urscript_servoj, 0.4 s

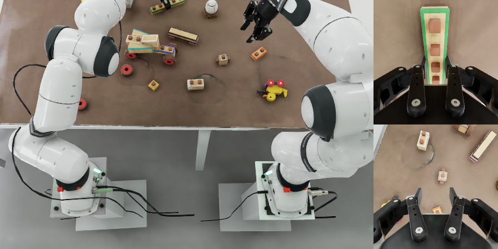R joints -14 -13 21 -126 31 107 -112, 451 -230 192, -13 41 -90, 95 31 0, 55. L joints -28 49 5 -65 -17 124 -128, 745 78 16, 11 -24 -97, 91 42 0, 31. Camera -275 -21 1153, 36 0 -93, 1 -100 0
servoj([-0.2483, -0.2207, 0.3656, -2.1961, 0.5452, 1.8755, -1.9614]) # right
rq_move(94) # right
servoj([-0.4914, 0.8484, 0.0921, -1.1375, -0.2980, 2.1618, -2.2332]) # left
rq_move(163) # left

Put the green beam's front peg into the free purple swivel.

servoj([-0.2479, -0.2207, 0.3647, -2.1960, 0.5451, 1.8755, -1.9612]) # right
rq_move(92) # right
servoj([-0.4940, 0.8144, 0.1011, -1.1173, -0.2938, 2.1088, -2.2444]) # left
rq_move(254) # left
